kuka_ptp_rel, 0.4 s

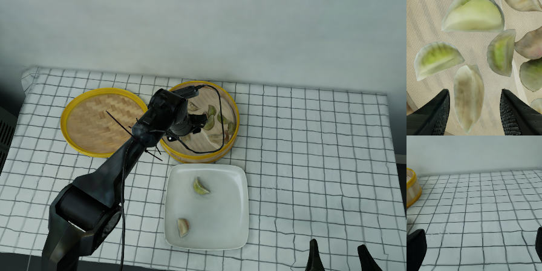R joints -1 -1 4 -1 17 4, 180 -288 155, 96 1 -26, 0 -100 -6, 99. L joints -24 132 -115 -2 66 -44, 460 83 68, 14 -6 -99, 34 -93 11, 43. Camera 169 0 773, 38 4 -93, 9 -100 -1

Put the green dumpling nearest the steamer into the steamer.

L: PTP_REL {A1 -3.52, A2 -10.23, A3 10.63, A4 -0.01, A5 -0.94, A6 -11.49}
L: GRIP(48.2)
